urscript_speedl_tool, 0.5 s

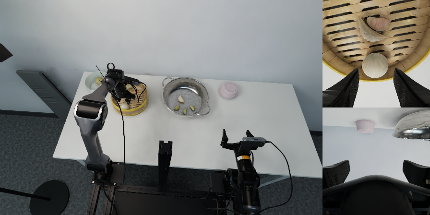R 352 794 346, 6 25 97, -100 4 5, 99. L -192 876 570, 1 100 4, 94 0 -34, 48. Camera 981, 1 86 52, 100 -1 0

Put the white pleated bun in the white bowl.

speedl(in_tool([0.000, 0.000, 0.000, 0.00, 0.00, 0.00]), a=5) # right
rq_move(0) # right
speedl(in_tool([0.001, 0.000, 0.002, 0.00, -0.01, -0.02]), a=5) # left
rq_move(131) # left
